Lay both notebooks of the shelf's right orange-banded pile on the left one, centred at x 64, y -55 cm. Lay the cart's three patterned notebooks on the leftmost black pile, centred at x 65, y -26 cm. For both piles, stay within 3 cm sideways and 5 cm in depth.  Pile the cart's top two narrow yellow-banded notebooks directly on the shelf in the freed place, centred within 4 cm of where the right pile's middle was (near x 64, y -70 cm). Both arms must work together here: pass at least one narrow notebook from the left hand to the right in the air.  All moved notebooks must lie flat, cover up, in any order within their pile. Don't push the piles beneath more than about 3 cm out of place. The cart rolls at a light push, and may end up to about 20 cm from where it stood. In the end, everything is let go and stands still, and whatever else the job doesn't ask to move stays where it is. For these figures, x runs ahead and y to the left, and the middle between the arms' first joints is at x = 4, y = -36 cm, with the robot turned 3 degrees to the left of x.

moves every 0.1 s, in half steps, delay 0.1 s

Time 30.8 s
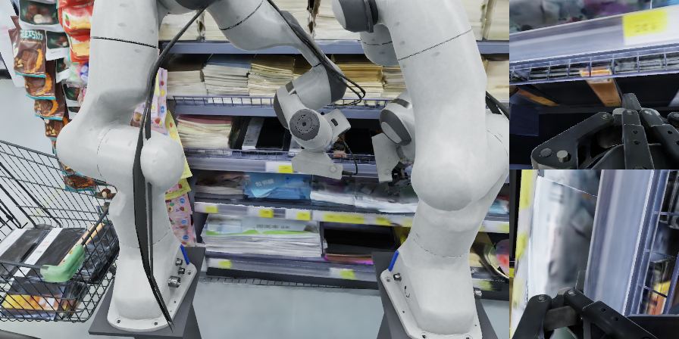C537 R599682493494576565494434575087e558532423 L548660489529564571407500537000e462528426

R499500494
R498500496
hold
hold
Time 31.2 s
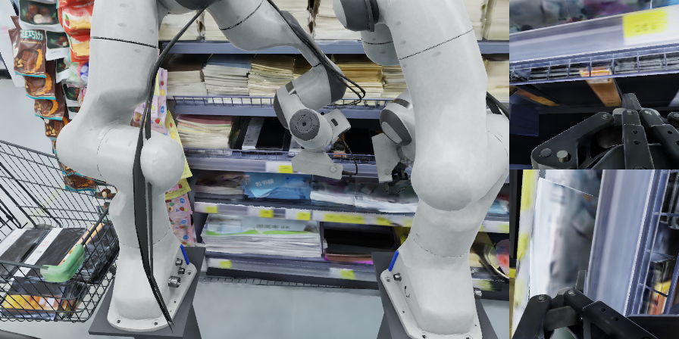C537 R599682492494576565494435575087e558532423 L548660489529564571407500537000e462528426

hold
R500506500
R502512500
R502518500
R502524502
R502526502
R502528502
R498526500
R494524499e472526513
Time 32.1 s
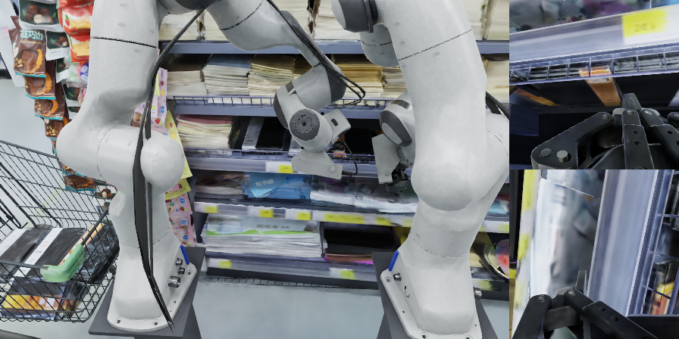C537 R599683492494576565494434575087e558532423 L548660490529564571407500537000e462528426

R486522496e469522506
R481520494
R479518493
R477518489
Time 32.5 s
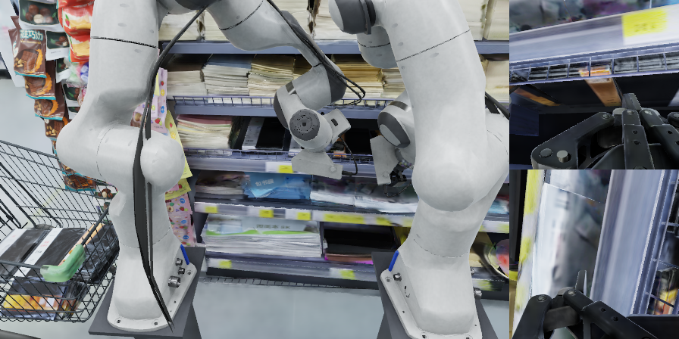C537 R597684491493576565493435575087e556533423 L548660490529564571407500537000e462528426

R477518489
R477518487
R479518487
R480518485e462518496
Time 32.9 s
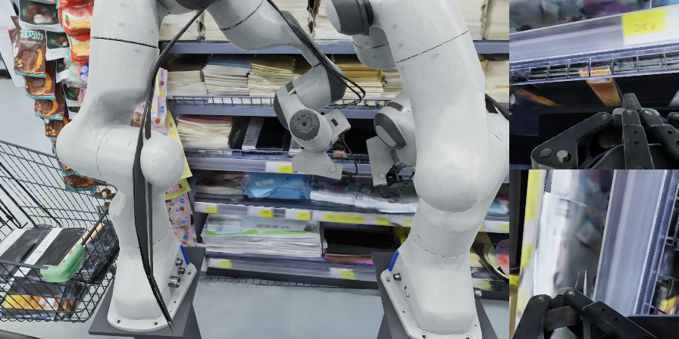C537 R594684491493575565493434575087e554533422 L548660490529564571407500537000e462528426

R478518485e461518493
R480518485
R487518488
R497516494
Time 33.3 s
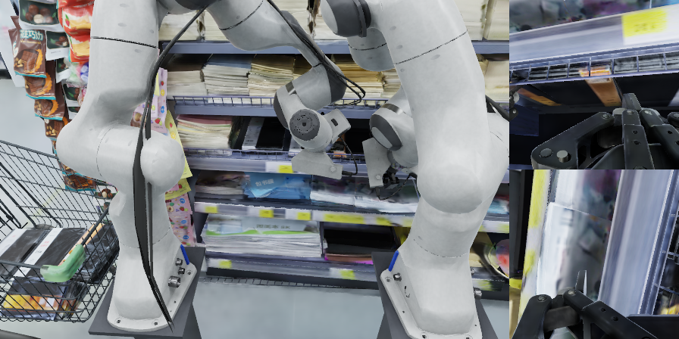C537 R590684489492576565492434575087e552533420 L548660490529564571407500537000e462528426

R506514501
R508514501
R506514501
R508514501
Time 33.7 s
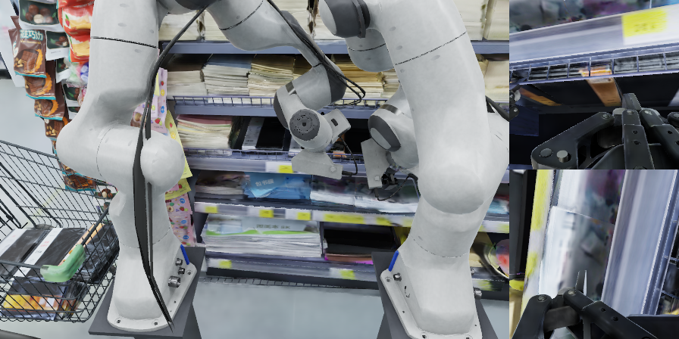C537 R590684489492576565492435575087e551533420 L548660490529564571407500537000e462528426

R506514501
R506514499
R506514499
R506512499
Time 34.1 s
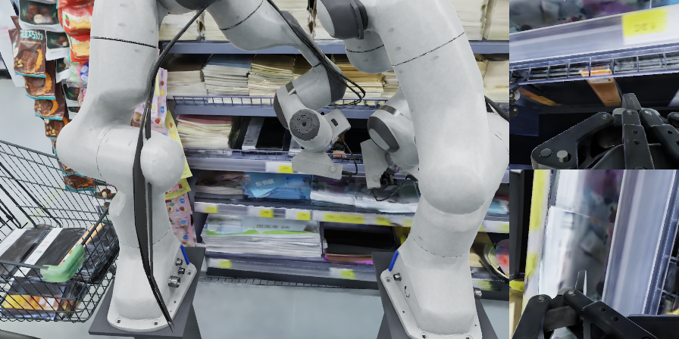C537 R590684489493575566494434575087e551534420 L548660490529564571407500537000e462528426

R504512496
R504510496
R502510496
R503508494
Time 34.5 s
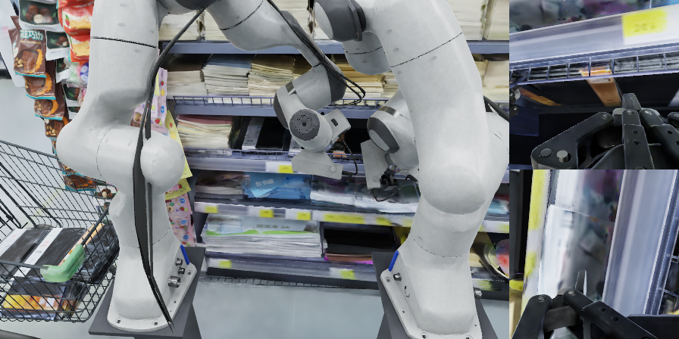C537 R590685489494575566494434575087e550534420 L548660490529564571407500537000e462528426

R503508494
R503508494
R501508494
R501508494
R501506494
R501506494
R501506494
R501506494
R504496496
R510486499
R525484507
R541482513
R541482515
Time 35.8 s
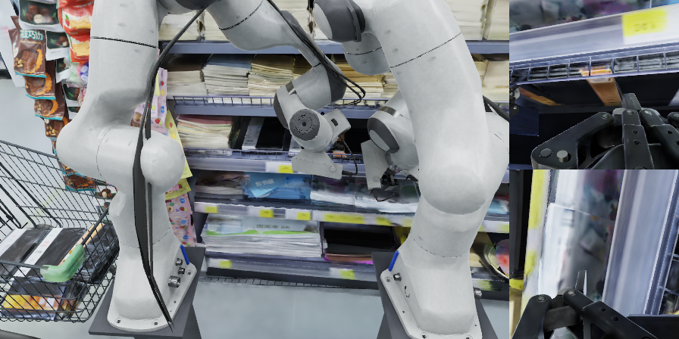C537 R591685489494575566494434575087e550535420 L548660490529564571407500537000e462528426

R542484521e515498510
R537488525e515502512
R527488525
R521494523
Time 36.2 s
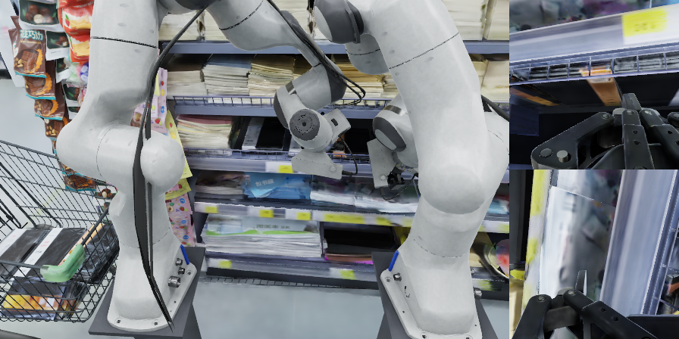C537 R596685489495576565493435576087e550535421 L548660490529564571407500537000e462528426

R520498520
R520504518
R522508517
R520506516
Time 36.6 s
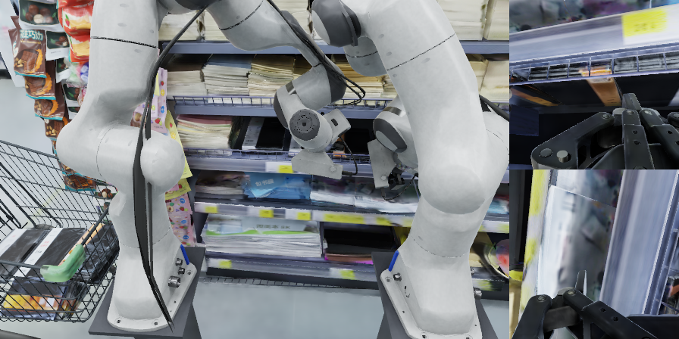C537 R596686490494576565492435576087e549537422 L548660490529564571407500537000e462528426

R522512517
R522518515
R522518515e497526524
R522518515e497524524
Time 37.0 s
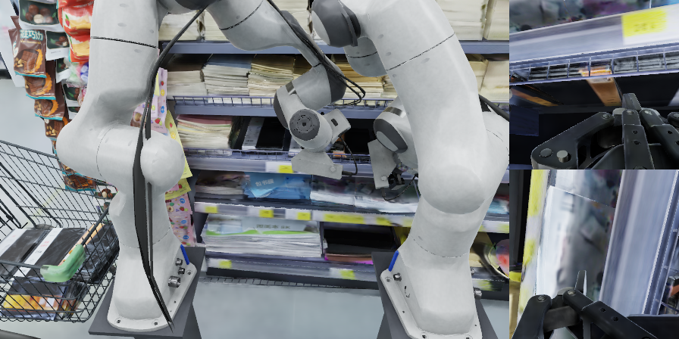C537 R596686490494576565493434575088e549537422 L548660490529564571407500537000e462528426

R522518515
R523516513
R523516513
R523516513
R523516513
R523516513
R523516513
R523516513
R523516513
R523516513
R523516513
R523516513
R517518510
R511522507
R507522505
R502524502
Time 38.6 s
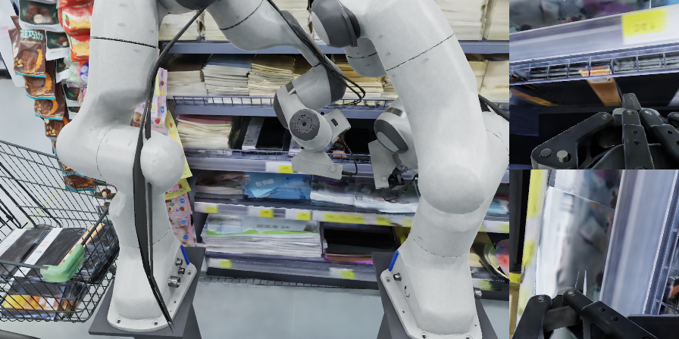C537 R596686491493575566493434575088e549537423 L548660490528564571407500537000e462527426

R496524502
R496524502e494518515 Le500500500
R490524501
R490524501
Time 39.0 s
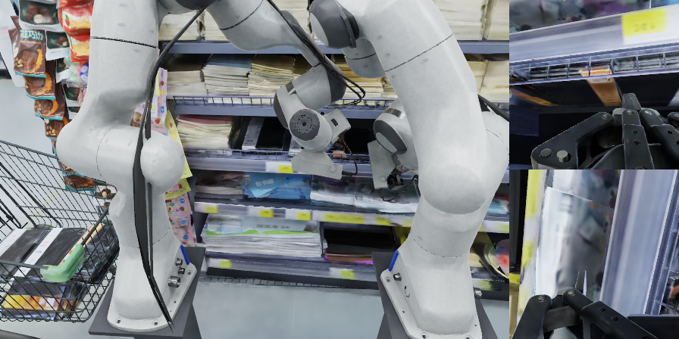C537 R596686491494575566494433574088e548538422 L548660490528564571407500537000e462527426

R484524500
R484524500e503510512 Le500500500
R478524499496496498500
R478524499494496497500
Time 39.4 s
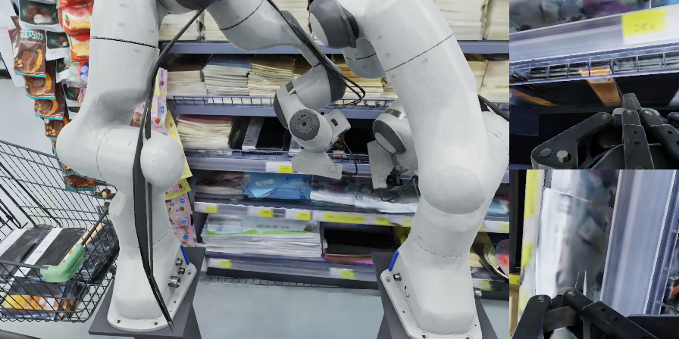C537 R596686491495574567495433574088e548538422 L548660490528564571407500537000e462527426

R478524499494494497500
R478524499494494497500
R478524499494494497500
R478524499494494497500
R478524499494494497500
R478524499494494497500
R478524499494494497500
R478524499494492497500
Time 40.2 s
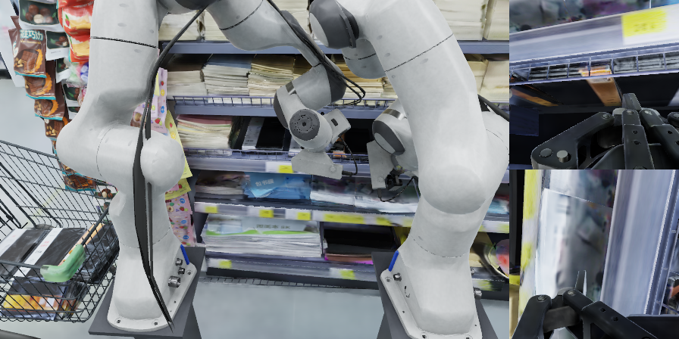C537 R596686491495574567496433574088e548538422 L548660490528564571407500537000e462527426

R478524499494492497500
R478524499494492497500
R478524499494492497500
R478524499494492497500
R478524499494492497500
R476522499494492497500
R472520499494492497500
R468520498494492497500
R466518498494492497500
R466518498494492497500
R466518498494492497500e490506499
R466518498494492497500e490506499
R466518498494492497500
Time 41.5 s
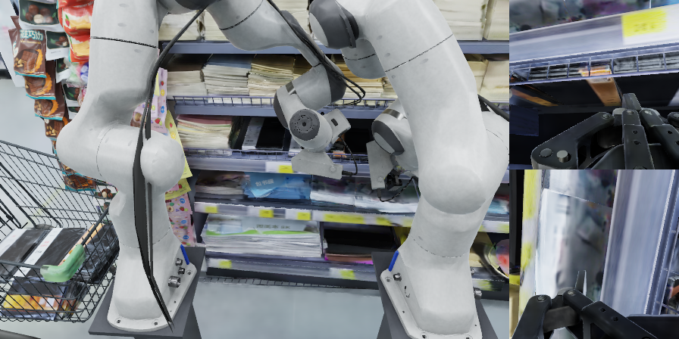C537 R596686491496574567497432574088e548538422 L548660490528564571407500537000e462527426

R466518498494492497500
R466518498494490497500
R466518498494490497500
R466518498494490497500
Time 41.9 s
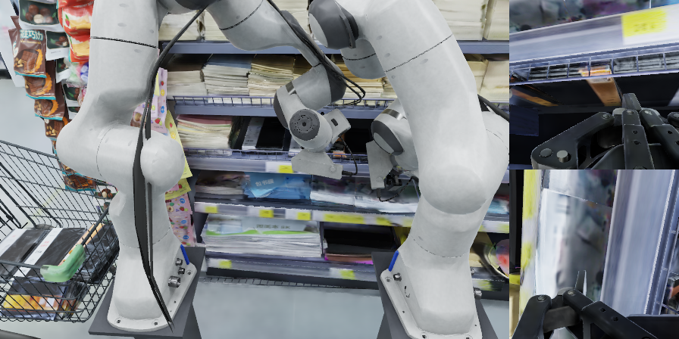C537 R596686491496574567497432574088e547538422 L548660490528564571407500537000e462527426

R466518498494490497500
R466518498494490497500
R466518498494490497500
R466518498494490497500
R466518498494490497500
R464514498494490497500
R462510496494490497500
R462510496494490497500
R462510496494490499500
R462510496494490499500
R462510496494490499500
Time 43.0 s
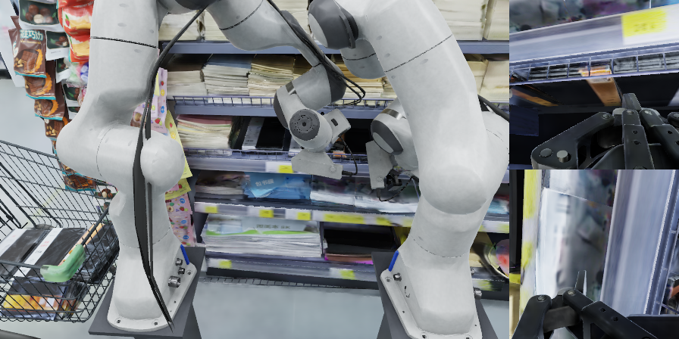C537 R596686491497574567497433574088e547538422 L548660490528564571407500537000e462527426

R462510496494490499500
R462510496494490499500
R462510496494490499500
R462510496494490499500
R462510496494490499500
R462510496494490499500
R462510498494490499500
R462510498494490499500
R462510498494490499500
R460506497494490499500
R460504497494490499500
R460504497496490500500
R460504497496490502500
R458504497496490502500
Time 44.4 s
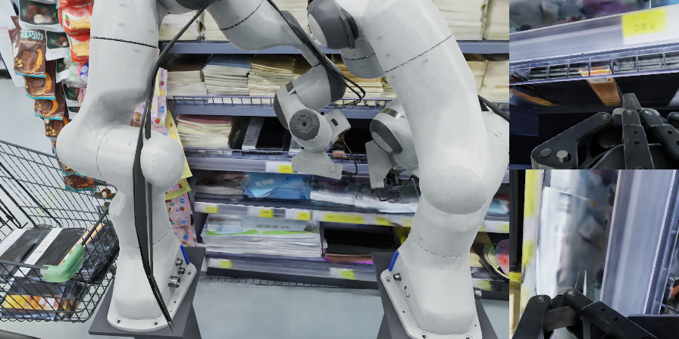C537 R596686491497574567496433574088e547538422 L548660490528564571407500537000e462527426

R458504497496490502500
R460504497496490502500
R458504497496490502500
R458504497496490502500
R460504497496490502500
R458504497496490502500
R458504497496490502500
R460504497496490502500
R458504497496490502500
R458504497496490502500
R500500500500500500500
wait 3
R500488498498494500500
R498474496496490502500
R498466496496490502500
R498460496496492502500
R512462503
R527464509
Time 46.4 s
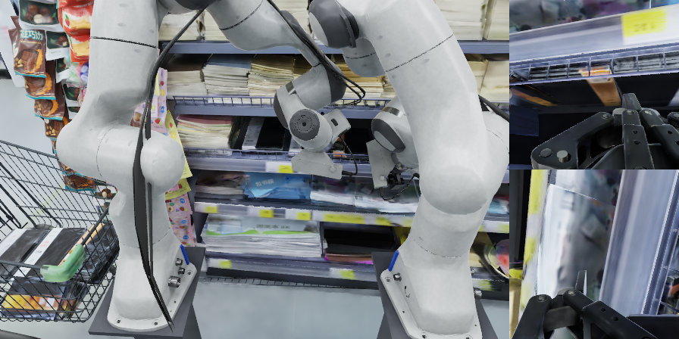C537 R596685490496576565492435576087e548537422 L548660490528564571407500537000e462527426

R541466513
R550470516
R558470519504504504500e541484511
R558470519505506505500e537484508
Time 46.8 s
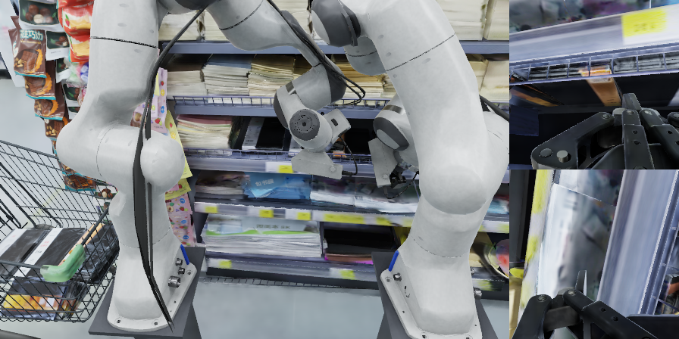C537 R597685490493577563490437577087e549537422 L548660490528564571407500537000e462527426

R554476519506506503500
R548484516506506503500
R543494513504506502500
R541500511502506500500
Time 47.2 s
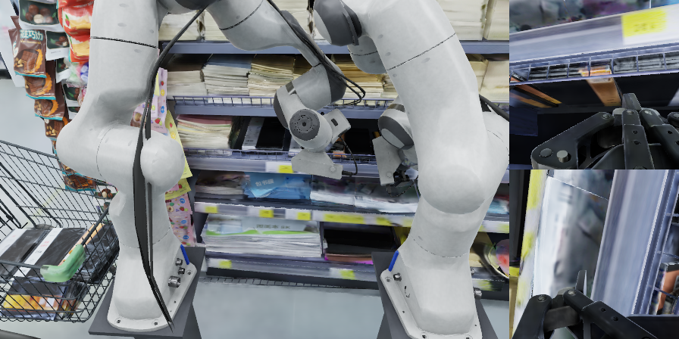C537 R599684491493576564491436576087e550537423 L548660490528564571407500537000e462527426

R541504511502506500500
R539508511502506500500
R537504510502506500500
R537500510502508500500
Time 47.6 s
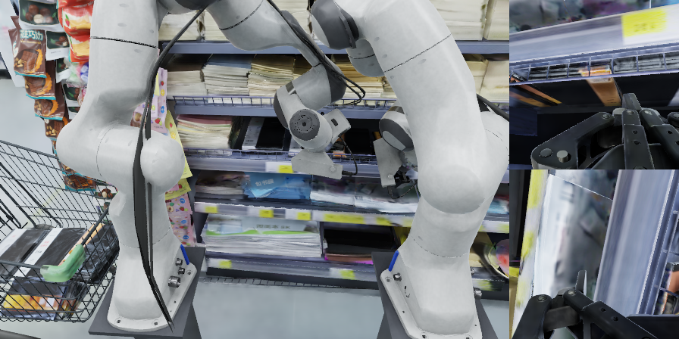C537 R599685491492576564491435576087e549538424 L548660490528564571407500537000e462527426

R537498508502508500500
R537498508502508500500
R537498508502508500500
R537498508502508500500
R537498508502508500500
R537498508502508500500
R537498508502508500500
R537498508502508500500
R537498508502508500500
R537498508502508500500
R537498508502508500500
R525502507502508500500
R512506503502508500500
R500508504502508500500
R490510503500506500500
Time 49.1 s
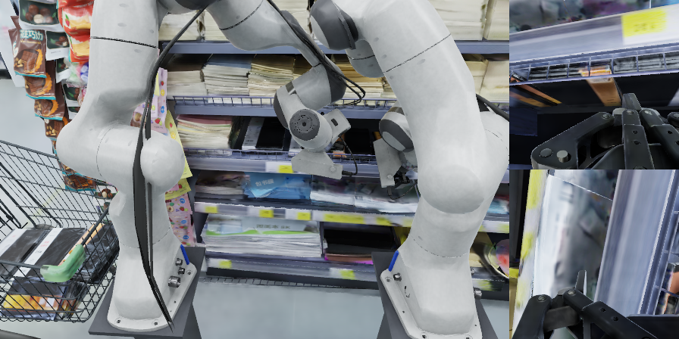C537 R599686491492576565491435575087e548539424 L548660490528564571407500537000e462527426

R478510501
R468510500
R458510499
R450510498
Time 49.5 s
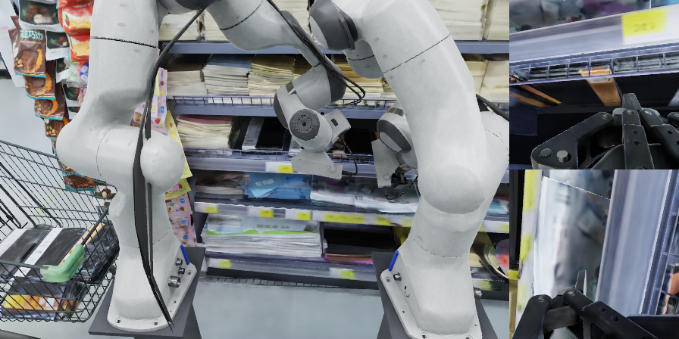C537 R599686492494575566495434575087e548539424 L548660490528564571407500537000e462527426

R450510498498494500500
R452510498498492500500e497494492 Le500500500
R448510496496492500500e495494489
R444510495496490500500
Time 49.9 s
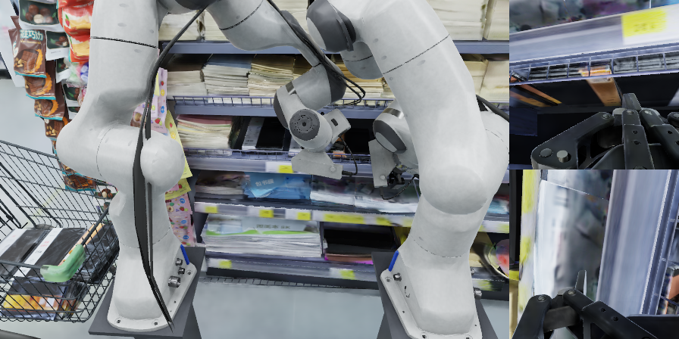C537 R598686492497575566497433575087e546539423 L548660490528564571407500537000e462527426

R446510496496490500500e507488493 Le500500500
R442510495496490500500
R440510495496488500500
R440508495496488500500e513484493 Le500500500
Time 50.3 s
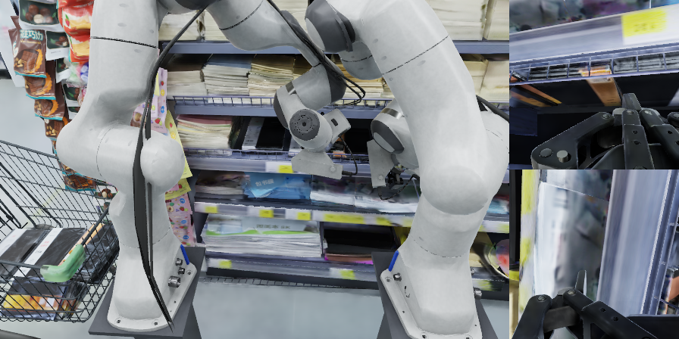C537 R597686492498575567497433574087e546539422 L548660490528564571407500537000e462527426

R434508494496486502500
R432508496496486502500
R428508494496486502500
R430508494496486502500e513482491 Le500500500
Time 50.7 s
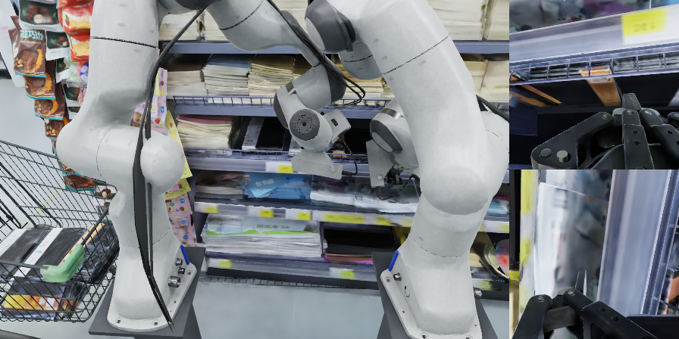C537 R597686492499574567498433574087e546539422 L548660490528564571407500537000e462527426

R428508494496484502500
R432508494496484502500
R434508494494484501500
R436508492494484501500
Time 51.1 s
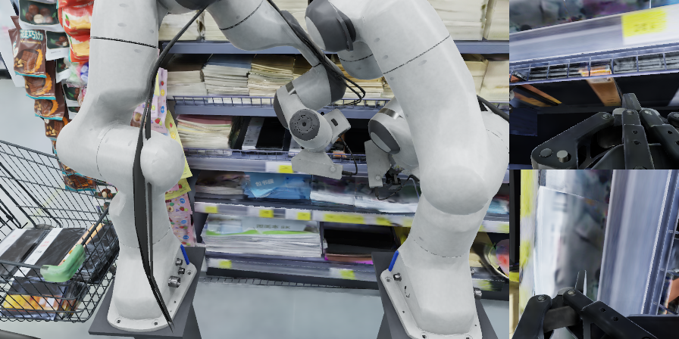C537 R596686492499574567498433574087e546539422 L548660490528564571407500537000e462527426

R436508492494484501500
R436508492496484502500
R436508492496484502500
R438508493496484502500
R438508493496484502500
R438508493496486502500
R438508493496486502500
R438508493496486502500
R438508493496484502500
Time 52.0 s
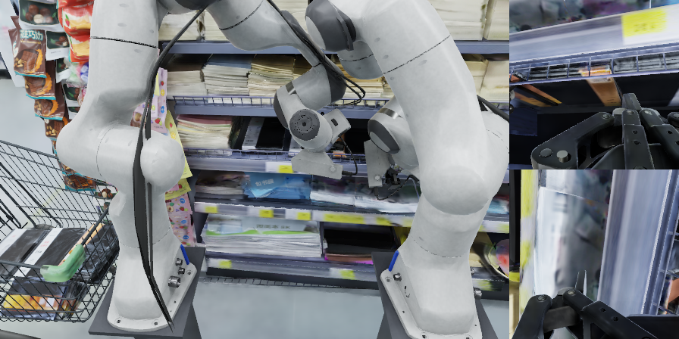C537 R596686492499574567498433574087e546538422 L548660490528564571407500537000e462527426

R438508493496484502500
R500500500500500500500
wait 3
R500486500498492500500
R498472498494484501500
R498464498494484501500
R498456498496488502500
R498456502500492504500
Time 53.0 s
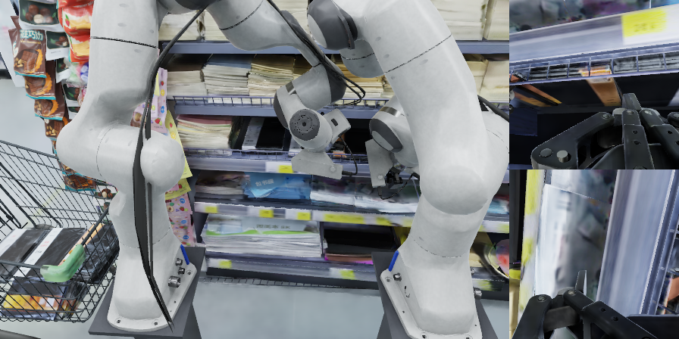C537 R596685491497576565494435576087e547538422 L548660490528564571407500537000e462527426

R496458504502494504500
R515464506504496504500e542466489
R536470506504496504500e544472499
R532472506504496504500
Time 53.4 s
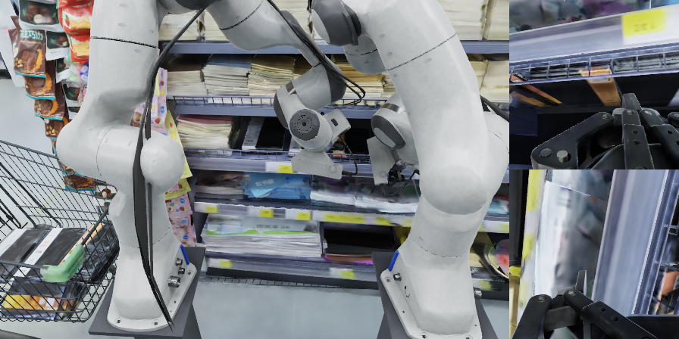C537 R598684491497577564492436576087e549536421 L548660490528564571407500537000e462527426

R537476508503496506500
R535478510503496506500
R533480512503496506500
R525480513505498507500
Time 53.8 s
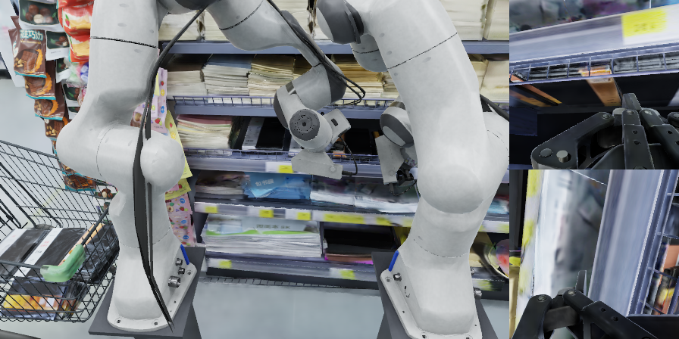C537 R604683491497577563492436577087e551536423 L548660490528564571407500537000e462527426

R512488514505498507500
R505494513503496506500
R499502512503496506500
R497506512503496506500
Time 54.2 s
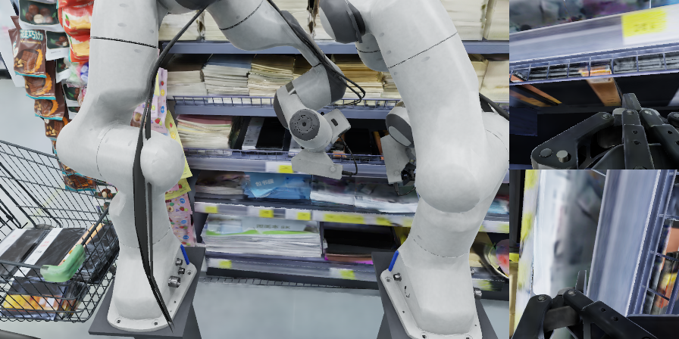C537 R606683491497577564493436576087e553536424 L548660490528564571407500537000e462527426

R496504514504496504500
R496508514502496504500
R497514512
R497514512
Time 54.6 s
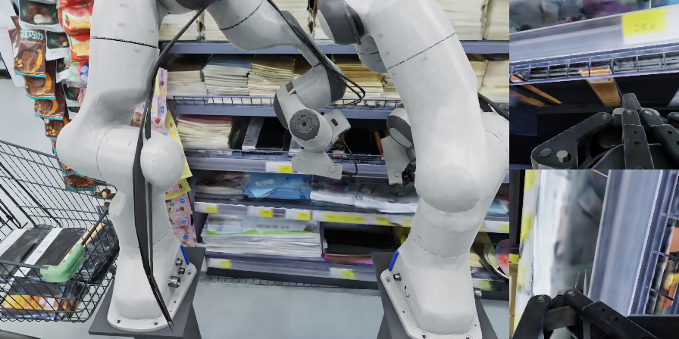C537 R607684491496576565493435576087e552537425 L548660490528564571407500537000e462527426

R497514512
R497514512
R497514512
R497514512
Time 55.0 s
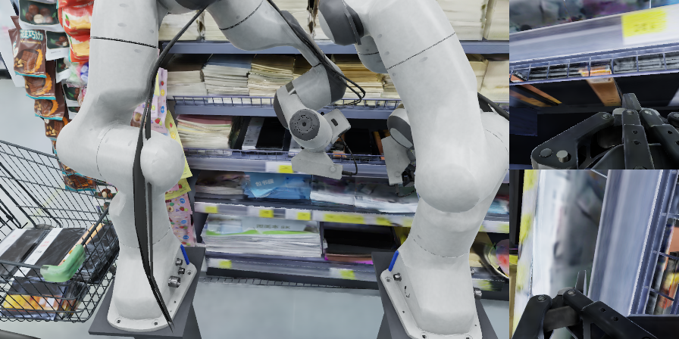C537 R607684491496576565493435576087e552537425 L548660490528564571407500537000e462527426

R497514512
R497514512
R497514512
R497514512
R497514512
R497514512
R497514512
R497514512
R497514512
R487514509
R477516507
R467516506
R459518505
R457516505
R453516505498494502500
R447516504498492502500
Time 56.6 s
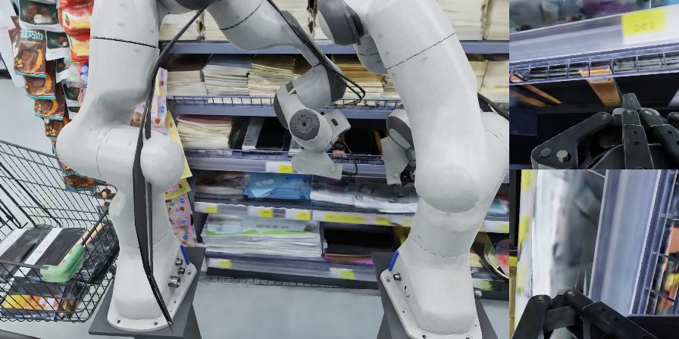C537 R606684491497575566495434575088e552537425 L548660490528564571407500537000e462527426

R441516503498490502500
R441516501498490502500
R437516501496488500500
R436516498496488500500
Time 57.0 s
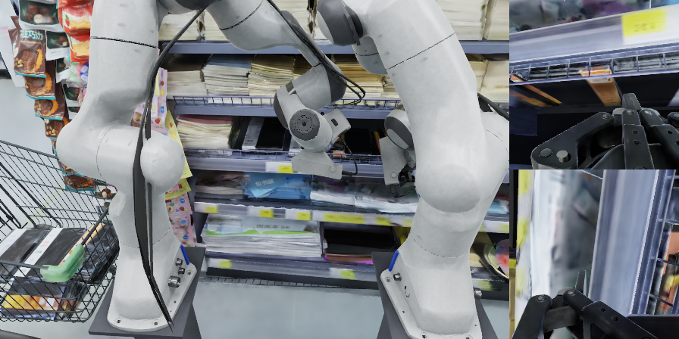C537 R605684492497575567497433574087e551537425 L548660490528564571407500537000e462527426

R440516499496488500500
R444516497496488500500
R500500500500500500500
hold
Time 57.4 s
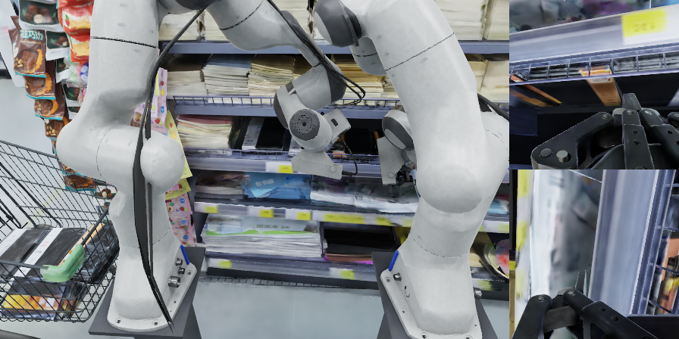C537 R604684492498574567497433574087e550538424 L548660490528564571407500537000e462527426

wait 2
R488506499498494502500
R476510497494488501500
R464510496494488501500
R452510494496488502500
R440510493496488502500
R431510490496488502500
R421510489496488502500
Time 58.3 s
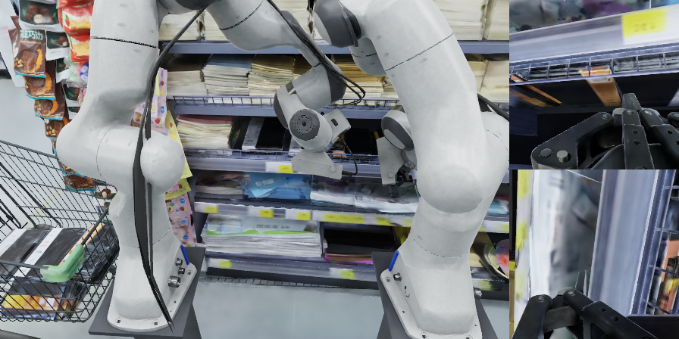C537 R603684492498574567496433574087e550538424 L548660490528564571407500537000e462527426

R419510486494490501500
R420510482494490501500
R420510482494490501500e477494473
R420510480496488502500e477494473
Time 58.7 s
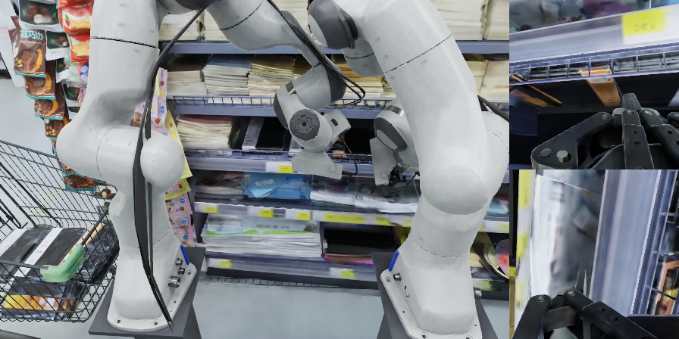C537 R598684492498574567496433574087e547538422 L548660490528564571407500537000e462527426

R428510481496490504500e494488481 Le500500500
R500500500500500500500
hold
hold
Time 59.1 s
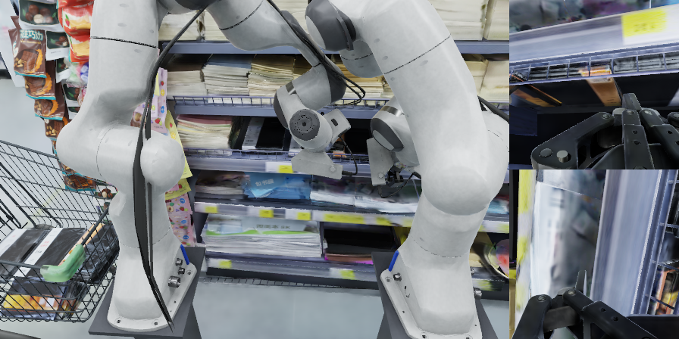C537 R597684492498574567496433574087e546538421 L548660490528564571407500537000e462527426

hold
R504484496498494500500
R505468493496490502500
R511444475496488500500
R517420458496488500500
R511408455503482494500
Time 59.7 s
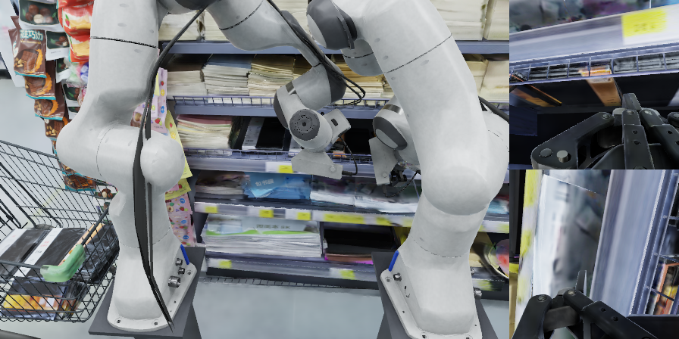C537 R600682491498576565492435576087e547536420 L548660490528564571407500537000e462527426

R499406456505474491500
R487420460508464483500
R482436466509458479500
R481446470507456475495
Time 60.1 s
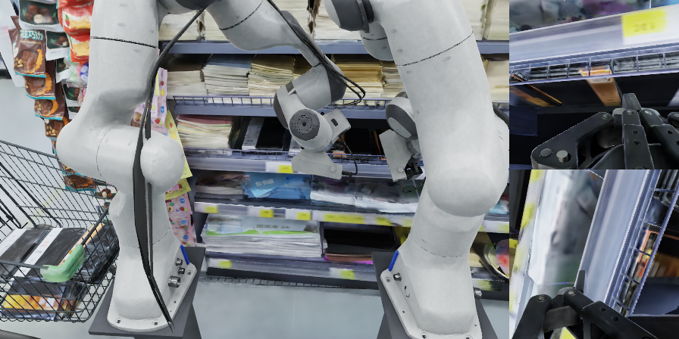C537 R604672486499576565478436574087e553527413 L548660490528564571407500537000e462527426

R483454472507454473495
R485456474508454471494
R487460476508454471500
R490462479508454471500
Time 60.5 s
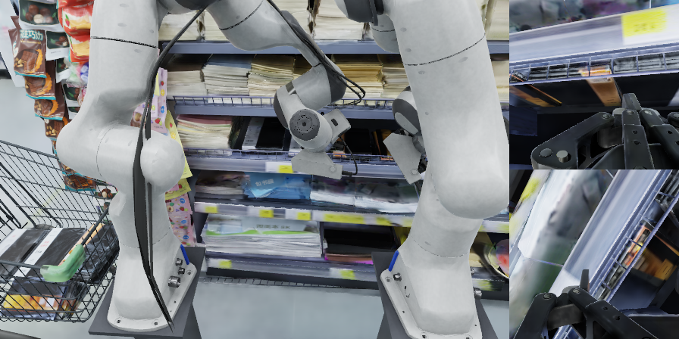C537 R605667483498574567457439566082e555523407 L548660490528564571407500537000e462527426

R492466481508454469500
R501472488510454469494
R508480497512456467494
R522486505514458465491
